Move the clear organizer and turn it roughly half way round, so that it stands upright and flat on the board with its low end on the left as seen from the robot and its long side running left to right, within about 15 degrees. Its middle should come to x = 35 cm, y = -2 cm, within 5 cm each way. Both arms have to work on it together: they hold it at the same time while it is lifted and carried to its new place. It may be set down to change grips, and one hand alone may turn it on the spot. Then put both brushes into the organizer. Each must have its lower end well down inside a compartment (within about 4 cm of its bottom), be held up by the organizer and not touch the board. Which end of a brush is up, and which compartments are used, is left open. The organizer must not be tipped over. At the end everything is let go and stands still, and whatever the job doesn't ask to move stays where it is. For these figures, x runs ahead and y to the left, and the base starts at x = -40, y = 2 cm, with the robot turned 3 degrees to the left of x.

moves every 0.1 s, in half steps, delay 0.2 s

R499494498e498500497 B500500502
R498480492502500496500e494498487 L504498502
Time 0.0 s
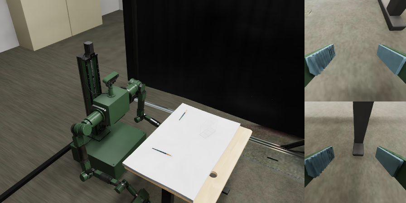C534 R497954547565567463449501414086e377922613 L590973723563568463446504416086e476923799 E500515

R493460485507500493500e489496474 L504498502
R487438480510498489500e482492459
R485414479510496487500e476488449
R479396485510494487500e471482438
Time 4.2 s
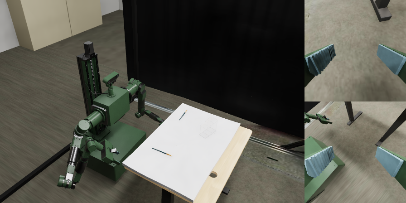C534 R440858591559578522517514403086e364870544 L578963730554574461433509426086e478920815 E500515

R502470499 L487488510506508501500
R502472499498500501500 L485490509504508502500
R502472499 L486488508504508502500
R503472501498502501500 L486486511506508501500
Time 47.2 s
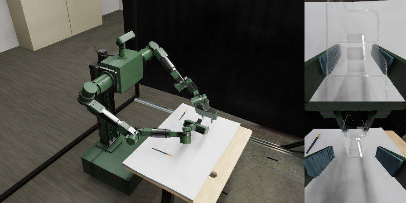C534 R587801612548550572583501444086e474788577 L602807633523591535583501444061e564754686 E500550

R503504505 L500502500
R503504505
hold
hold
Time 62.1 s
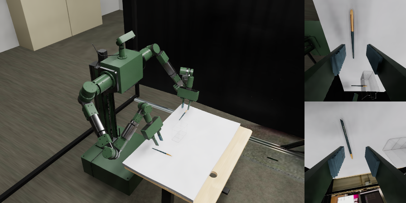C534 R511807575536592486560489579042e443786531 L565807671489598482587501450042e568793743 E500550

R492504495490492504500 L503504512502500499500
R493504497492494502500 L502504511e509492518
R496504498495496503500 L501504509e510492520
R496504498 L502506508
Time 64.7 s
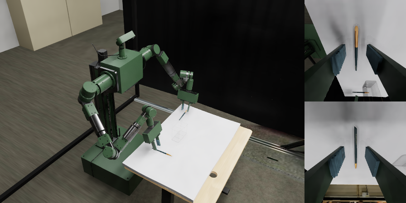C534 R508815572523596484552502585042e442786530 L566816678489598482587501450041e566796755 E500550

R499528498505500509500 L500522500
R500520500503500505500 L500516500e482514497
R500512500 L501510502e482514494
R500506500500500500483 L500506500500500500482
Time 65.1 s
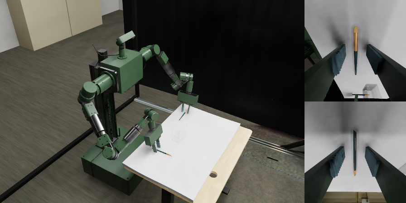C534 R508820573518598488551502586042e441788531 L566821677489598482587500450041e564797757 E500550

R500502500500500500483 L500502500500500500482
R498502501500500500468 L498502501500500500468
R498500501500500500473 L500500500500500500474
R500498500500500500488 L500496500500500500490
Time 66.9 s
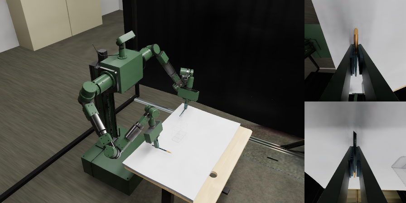C534 R507814573517598488551502586005e445785531 L566810677489598483587500450006e567794750 E500550

R501480502e514480492 L499472494e527470495
R503482501e514480492 L500472493
R503480501 L498472489499502498494
R504480502 L498472489497504499494
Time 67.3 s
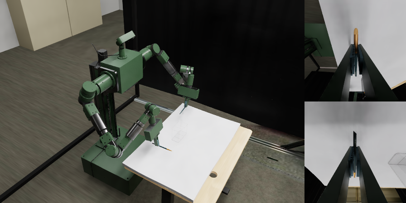C534 R508810573517598488551502586005e447783530 L566804675489598482587500450006e571790747 E500550

R504480502 L498472489e524470497
R504480502 L498474489499504498494e528466499
R504482502 L500474493
R504478502503502501496 L498476489494508499494
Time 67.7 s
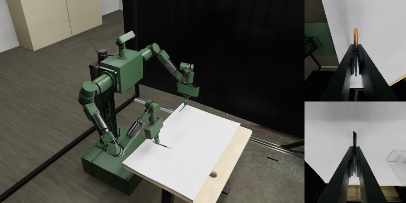C534 R508806573517598488551502586005e450781530 L565799673489598481586500448006e574786745 E500550

R505472504504504500496 L499476487491516496494
R506470506506504499496 L497476488490518495494e522472512
R506474506506504499496e512480493 L497478488492516495494e525468518
R506474506509506499496e508480490 L500480488491518494494
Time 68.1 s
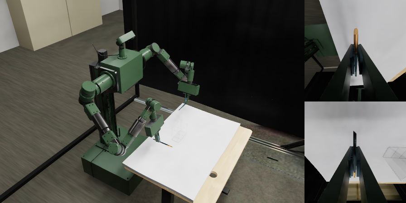C534 R509801574517598490552500585005e453778531 L565794671490597478581495441006e578782744 E500550

R508472505512508500496 L498476485489520493494
R508474505514508501496 L496478486489520493494
R508476505516510499496 L497478483488522491494e515478512
R509474506516512499496 L497478483488524491494e517476516
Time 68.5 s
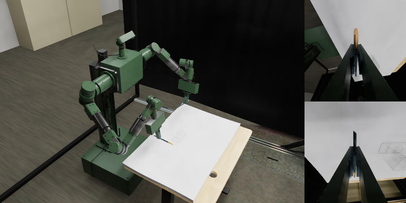C534 R511796576517598497556493582005e454776530 L565789668490596473571487431006e581778746 E500550

R506480506514508501496 L499482487489520493494
R506480506514508501496e499490491 L498482485488520491494
R507478507517512501496e498488489 L497480483487526490494
R506484506513508502496 L497486488490518492494
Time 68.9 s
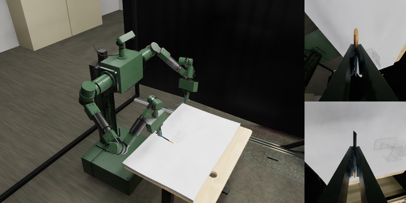C534 R512791577517598506562484577005e455775530 L564785664491593466558477422006e583775747 E500550

R506484506513508502496 L496486486489518490494
R510478508517512501496 L496480482485526488494
R508484505513508502496 L497486488490518492494
R506486506514508503496 L499488487491516489494
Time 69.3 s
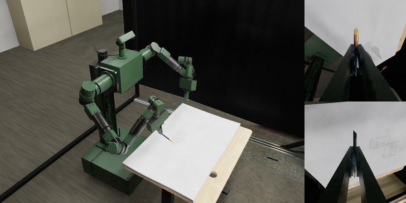C534 R513787578517597516568477570005e455774529 L563782661491591459541466416006e583774748 E500550

R508480509518512503496e496494493 L497484480486526485494
R506486506513508502496e495490489 L497488488489516490494
R508486505513506502496 L497490488489516490494
R510482508519510505496 L495484480485526483494
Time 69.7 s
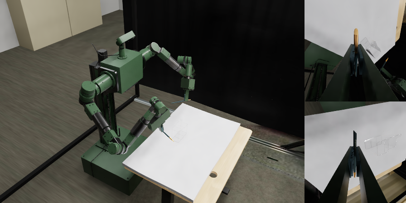C534 R515784580517595526573471562005e455774530 L563779658492588453525456414006e583774748 E500550

R511478510520514506496 L495482477484528482494
R511480510520512506496 L496484479486526481494
R512480512522512505496 L496486479485526479494
R512482512520512506496 L495486477485526479494
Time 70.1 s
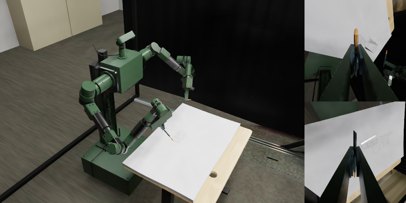C534 R517780581516592536579466551005e455774530 L562776653493583445503445417006e583775749 E500550

R512482512521512508496e500498500 L495486477485524479494
R513482513521512508496e500498500 L495486477484524477494
R513482510521510508496 L495488477484526477494
R513482510521510508496 L495488477485524476494
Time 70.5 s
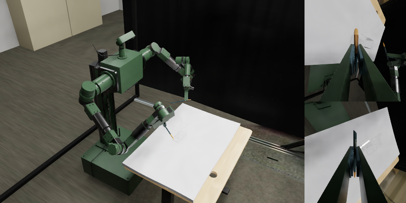C534 R519776584515586549585463538005e456776531 L561773648495577436478437426006e582776750 E500550

R515482512521510511496 L495488477485522476494
R515482512521510511496 L494486475484524474494
R516484514521510511496 L494488475484522474494
R514484515521510511496 L494490475484520474494
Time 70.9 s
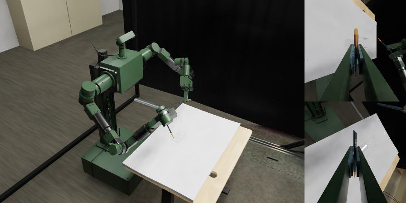C534 R522773586514579560590465525005e457777533 L561770643495570429453436440006e581777751 E500550

R516484514521510511496 L494490475485520472494
R516484514522508512496 L494490475485520472494
R516486514520508514496 L493490474486520473494
R517486516519508512496 L493492474486518473494
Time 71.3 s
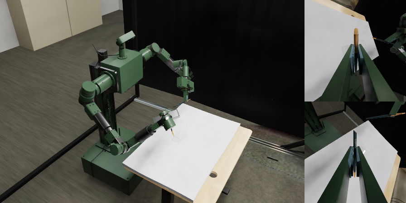C534 R526770589513569571594469513005e458778536 L560768637497562422432442456006e580780752 E500550

R511490510513504506496 L497494483492510484494
R511490510511502507496 L497494483492510484494
R515490512516504511496 L495492477487514475494
R511492510512504509496 L495496484491510482494
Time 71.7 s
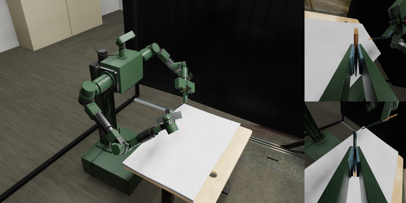C534 R528767591512562577596474506005e460779538 L558766633497556417420450468006e579781752 E500550

R512492512512504509496 L495496484492510484494
R517490513515506509496 L494492475490512476494
R513492510511504507496 L496496482491508482494
R515492512512502509496 L495496480491508482494
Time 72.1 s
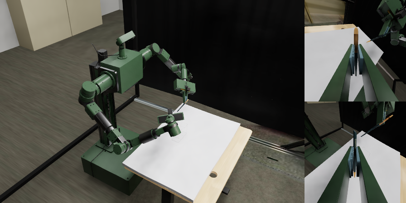C534 R531765593510554584598482500005e462780541 L558764629499549413409463481006e578782753 E500550

R516492514513502510496 L494496475491510477494
R516492514512504509496 L494496475492510479494e483520484
R515494512510502508496 L495496480492508484494e480524482
R515496512510502508496 L495496480493506488494
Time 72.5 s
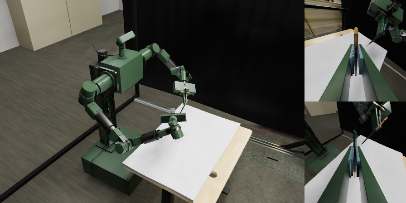C534 R534764596509547588599489496005e463780544 L557764624500544410403477489006e577784751 E500550

R513494510509502506496 L496498482494504487494
R511496510509502506496 L495498484494504487494
R511496510508502505496 L496498486495504489494e483518487
R506496506 L498498492499502494494e482520485
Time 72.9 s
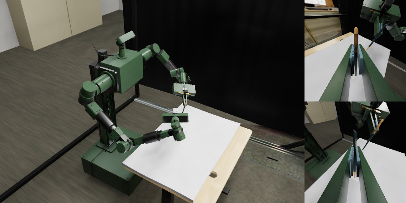C534 R537763598508542591600494494005e465781546 L556763620500540408401486494006e574787749 E500550

R505500504501500502496 L496500493498502497494
R506502506502500503496 L496502490
R506502506 L498502489498502497494
R507502503 L498500489
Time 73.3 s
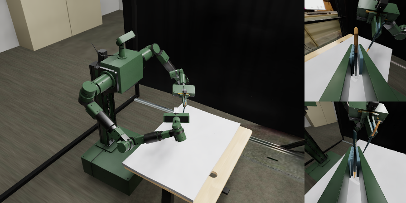C534 R539763599508538592600497493005e466781548 L556763618500538407400492496006e571790746 E500550

R507500503503500501496 L498502492498502497494e480518486
R505500504 L498500492e476522484
R505500504 L496502493499500498494
R505502504501500502496 L496502493
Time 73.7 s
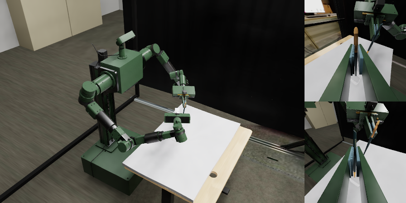C534 R540764600507537593600498493005e466781549 L555763615500536407400495498006e569792745 E500550

R505502504 L499500494498502497494
R505500504 L498500492
R505500504503500501496 L498502492498500497494e485512488
R505500504e507504515 L499502494e483514487
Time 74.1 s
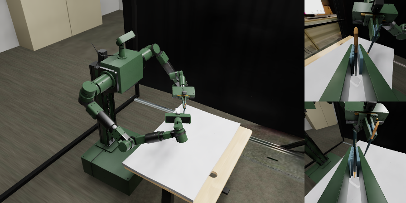C534 R541764601507536593600499493005e467781549 L555764614500535406400497499006e567794743 E500550

R505502504e507502515 L498502492499502498494
R503502505501500502496 L498500492
R502500503 L500500496499500498494
Le489508493
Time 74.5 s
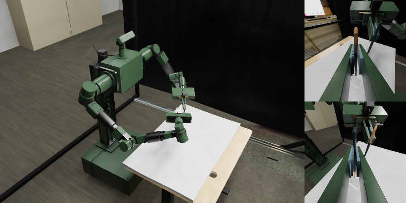C534 R542764602507535593600499493005e468781551 L555765612500535406400499499006e565796742 E500550

Le490508492
hold
hold
hold
